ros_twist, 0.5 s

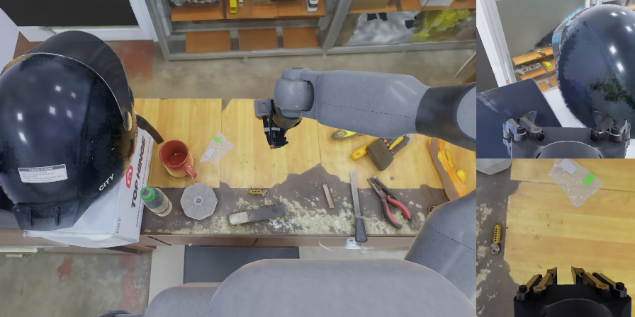R 466 -87 76, 2 7 -100, 99 10 3, 25. L 301 570 370, 72 -40 -57, -48 -88 0, 89. Camera 112 17 926, 34 0 -94, -1 -100 0

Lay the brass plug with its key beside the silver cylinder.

right_twist: {linear: {x: -0.130, y: 0.049, z: -0.031}, angular: {x: 0.08, y: 0.01, z: -0.16}}
right_gripper: {position: 0.024}
left_twist: {linear: {x: 0.000, y: 0.000, z: 0.000}, angular: {x: 0.00, y: 0.00, z: 0.00}}
left_gripper: {position: 0.089}
